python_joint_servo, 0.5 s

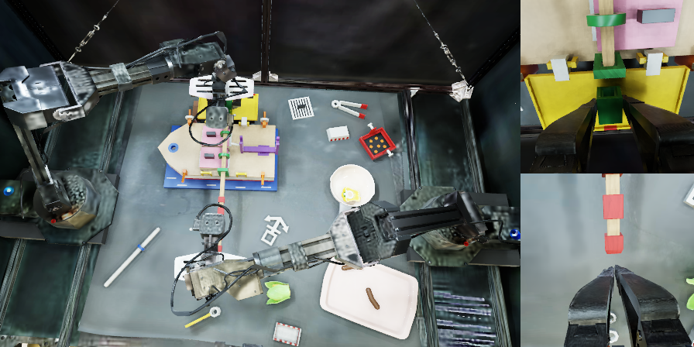R joints 17 54 -56 -14 95 106, -130 81 75, 26 0 -97, 3 -100 1, 0. L joints 34 20 -5 4 71 120, 273 93 112, 7 0 -100, -2 100 0, 24. Camera -208 -18 899, 35 2 -94, 6 -100 0
right.servo_j([0.303, 0.946, -0.975, -0.251, 1.662, 1.855])
right.gripper.move(0.000)
left.servo_j([0.591, 0.356, -0.083, 0.063, 1.231, 2.099])
left.gripper.move(0.024)

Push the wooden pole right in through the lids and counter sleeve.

right.servo_j([0.279, 0.912, -0.915, -0.251, 1.627, 1.840])
left.servo_j([0.592, 0.356, -0.082, 0.063, 1.231, 2.099])
left.gripper.move(0.012)
